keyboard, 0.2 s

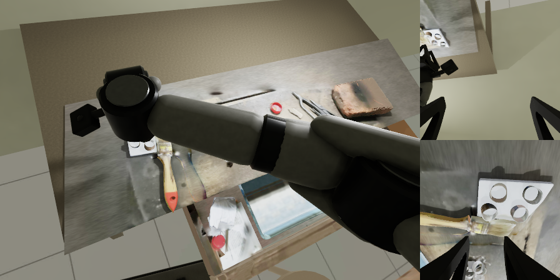R -32 485 246, 12 99 3, -32 1 95, 34. L -201 243 -12, -14 82 56, -98 -3 -21, 89. Camera 579, 20 88 44, 98 -22 0

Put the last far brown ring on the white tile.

R> s1
